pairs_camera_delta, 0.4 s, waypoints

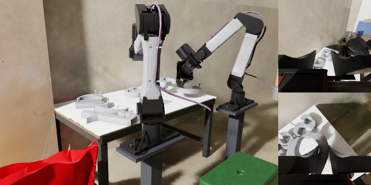R 229 -63 1403, -21 30 93, 98 13 17, 36. L 41 -233 1217, 27 -45 85, 96 17 -22, 58. Camera 378, 0 -96 -26

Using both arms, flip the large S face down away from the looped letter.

R: position x=+6 y=+6 z=+3 rotation rx=+0.9 ry=+1.3 rz=-2.1 grip=-36 | L: position x=+0 y=+0 z=+0 rotation rx=+0.1 ry=+0.0 rz=+0.0 grip=+1
